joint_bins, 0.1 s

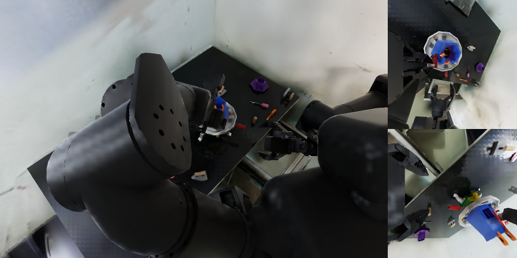R joints 97 -138 -85 -142 -95 64 -59, 348 -30 27, 61 33 -72, 79 -23 57, 94. L joints 3 149 7 -137 137 18 -9, 367 143 159, 29 -45 -84, -63 -75 19, 8. Camera -29 326 767, 54 -12 -83, -21 -98 1

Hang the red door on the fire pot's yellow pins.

128 128 128 128 128 128 128 255 130 128 128 129 128 128 128 0
